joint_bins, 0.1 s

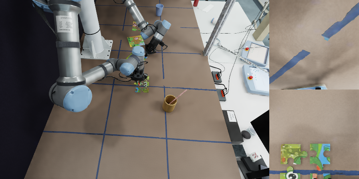R joints 38 -87 107 -72 114 151, 391 -400 47, -1 0 -100, -100 1 1, 21. L joints -36 -162 -18 -152 -152 239, 450 -77 19, -49 -43 -76, 66 -75 0, 0. Camera 408 -1134 1004, -3 57 -82, 100 5 0

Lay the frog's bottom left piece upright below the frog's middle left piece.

128 128 128 128 128 127 61 128 128 128 128 128 128 0
